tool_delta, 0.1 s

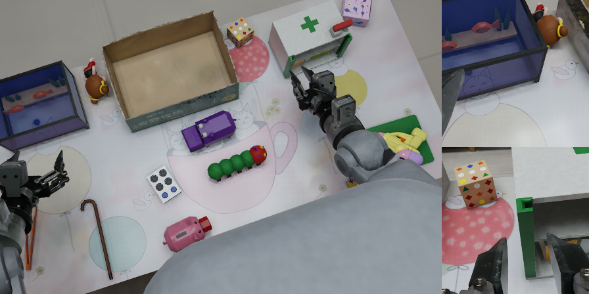R 184 1108 441, -33 51 80, 92 0 38, 30. L -373 988 216, -1 59 81, 100 -1 2, 88. Camera 1221, 0 97 22, 100 0 0

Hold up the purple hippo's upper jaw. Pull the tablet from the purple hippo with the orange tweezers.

R501502500499500500501
